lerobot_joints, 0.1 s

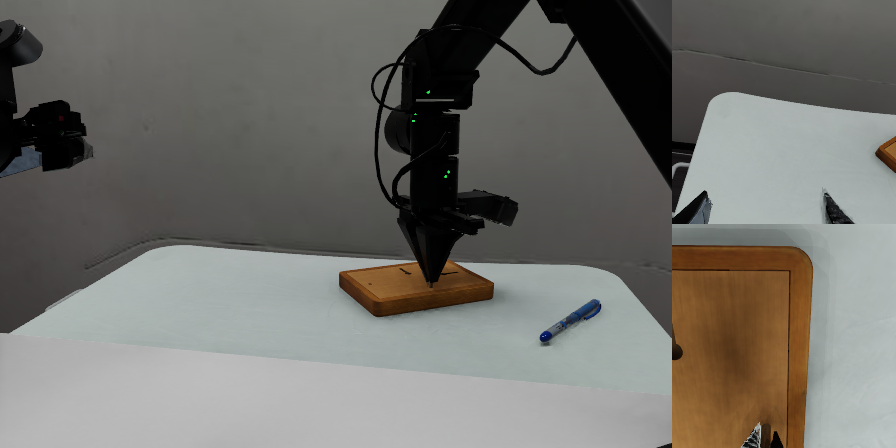R joints 27 136 105 -58 1 84, 408 -109 41, -1 -2 -100, -85 -53 2, 6. L joints -12 2 2 -10 -4 -12, 240 264 200, 95 -13 -27, -9 -98 17, 55. Camera -310 -108 279, 96 16 -24, 16 -99 0
{"right_j1.pos": 27.0, "right_j2.pos": 135.9, "right_j3.pos": 104.9, "right_j4.pos": -58.0, "right_j5.pos": 1.4, "right_j6.pos": 84.0, "right_grip.pos": 7, "left_j1.pos": -11.6, "left_j2.pos": 1.7, "left_j3.pos": 2.0, "left_j4.pos": -10.1, "left_j5.pos": -3.9, "left_j6.pos": -11.7, "left_grip.pos": 63}

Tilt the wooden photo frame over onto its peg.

{"right_j1.pos": 29.6, "right_j2.pos": 133.2, "right_j3.pos": 100.2, "right_j4.pos": -56.3, "right_j5.pos": 0.8, "right_j6.pos": 78.1, "right_grip.pos": 0, "left_j1.pos": -29.9, "left_j2.pos": 9.2, "left_j3.pos": 2.5, "left_j4.pos": -7.4, "left_j5.pos": -22.1, "left_j6.pos": -23.5, "left_grip.pos": 61}
